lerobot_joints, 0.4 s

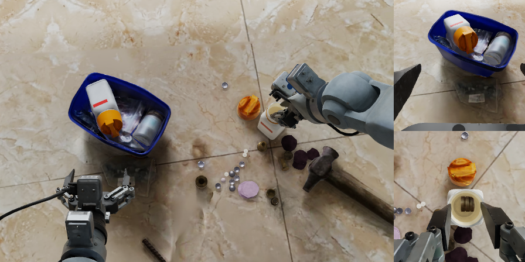R joints 1 46 -75 80 75 -31 1, 518 -179 123, 29 26 -92, 67 -75 0, 35. L joints 91 -70 -26 -114 -17 29 -5, 423 213 213, 80 -12 -59, -14 -99 1, 101. Camera 104 67 1436, 29 -5 -96, -15 -99 0
{"right_j1.pos": 1.4, "right_j2.pos": 45.7, "right_j3.pos": -75.0, "right_j4.pos": 79.7, "right_j5.pos": 74.8, "right_j6.pos": -30.8, "right_j7.pos": 0.7, "right_grip.pos": 35, "left_j1.pos": 91.1, "left_j2.pos": -70.4, "left_j3.pos": -25.6, "left_j4.pos": -114.1, "left_j5.pos": -17.4, "left_j6.pos": 28.5, "left_j7.pos": -4.7, "left_grip.pos": 100}

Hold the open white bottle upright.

{"right_j1.pos": 4.1, "right_j2.pos": 44.3, "right_j3.pos": -76.6, "right_j4.pos": 82.8, "right_j5.pos": 77.1, "right_j6.pos": -32.4, "right_j7.pos": 2.0, "right_grip.pos": 31, "left_j1.pos": 91.1, "left_j2.pos": -70.4, "left_j3.pos": -25.6, "left_j4.pos": -114.1, "left_j5.pos": -17.4, "left_j6.pos": 28.5, "left_j7.pos": -4.7, "left_grip.pos": 100}
